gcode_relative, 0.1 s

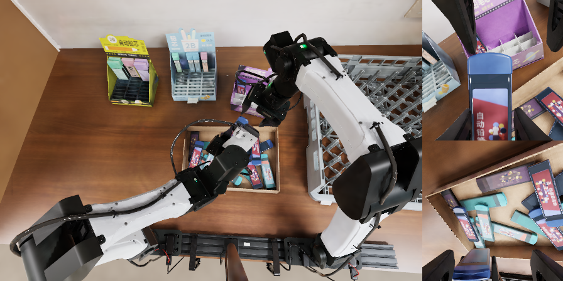R 344 -51 176, -5 40 -92, -42 -84 -34, 61. L 301 1 154, 88 -23 -42, -40 -83 -38, 30. Camera 40 10 750, 37 9 -93, 5 -100 -7

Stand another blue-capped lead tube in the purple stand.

T1 G91 G1 X-0.6 Y0.0 Z0.1 A0.0 B0.0 C0.0 S61.5
T2 G91 G1 X-0.4 Y-0.2 Z-0.2 A0.1 B0.0 C-0.1 S18.9
